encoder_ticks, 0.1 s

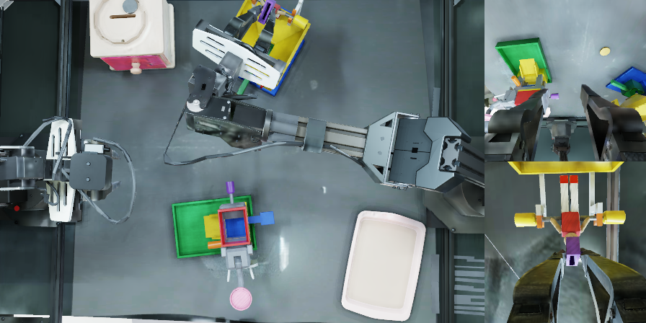R joints -11 44 -44 -65 106 -81, 279 -20 248, 81 -43 -40, 48 88 1, 13. L joints 4 -43 44 -1 61 4, 19 235 222, 1 -49 -87, 100 1 1, 36. Camera 6 -4 876, 5 3 -100, 1 -100 -3
1926,2549,1548,1309,3256,1126,13,2099,1555,2545,2041,2737,2088,36

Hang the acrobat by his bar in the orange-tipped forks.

1927,2548,1556,1311,3256,1130,0,2099,1555,2545,2041,2737,2088,37
